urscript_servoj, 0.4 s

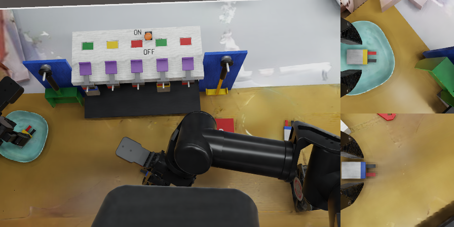R joints -38 -20 81 -101 -75 66 -41, 234 45 34, 12 23 -97, 88 -48 0, 42. L joints -31 69 -58 -97 43 53 -20, 355 414 63, 12 -10 -99, -65 -76 0, 45. Camera 96 1 1104, 27 -1 -96, -4 -100 0
servoj([-0.6584, -0.3533, 1.4106, -1.7549, -1.3022, 1.1498, -0.7091]) # right
rq_move(152) # right
servoj([-0.5466, 1.2037, -1.0155, -1.6910, 0.7483, 0.9336, -0.3427]) # left
rq_move(147) # left

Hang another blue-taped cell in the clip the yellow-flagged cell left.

servoj([-0.6602, -0.3356, 1.4347, -1.7118, -1.2579, 1.1205, -0.6640]) # right
rq_move(144) # right
rq_move(144) # left
